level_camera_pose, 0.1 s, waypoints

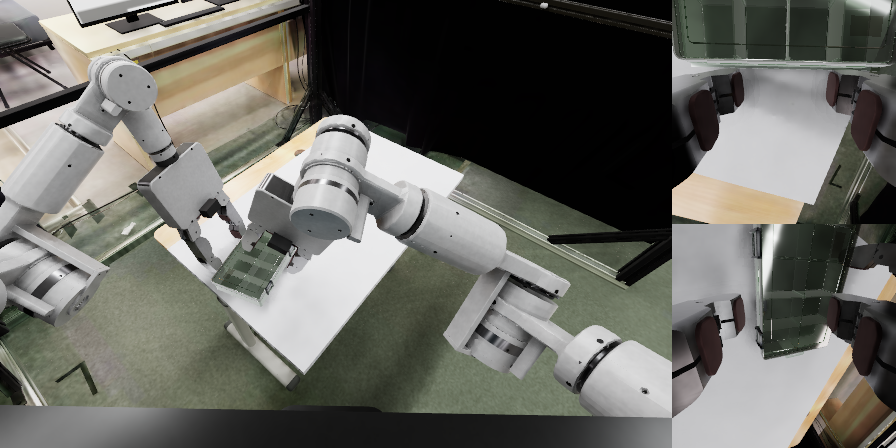R -144 633 426, -35 90 24, -86 -42 31, 101. L -270 693 477, 22 97 -10, -38 -1 -93, 101. Base. Head 0 50. Camera 717, 1 77 64, 100 -1 0
R464658356465590524414458531101 L433673369522597490462499407101 B500500500 E500500

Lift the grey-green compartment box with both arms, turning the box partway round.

R462661357464590525417457536101 L433673369523597491462500408102 B500500501 E500498
